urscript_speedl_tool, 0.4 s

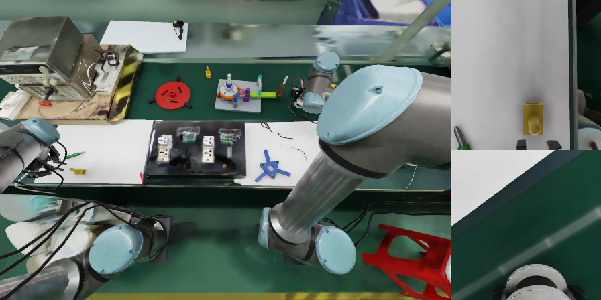R 386 711 553, 14 97 21, -84 0 55, 54. L -668 658 197, 0 100 0, -3 0 -100, 20. Camera 753, 0 93 38, 100 0 0

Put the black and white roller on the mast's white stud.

speedl(in_tool([-0.099, 0.032, -0.216, 0.15, 0.07, 0.61]), a=5) # right
rq_move(214) # right
speedl(in_tool([0.000, 0.000, 0.000, 0.00, 0.00, 0.00]), a=5) # left
rq_move(197) # left
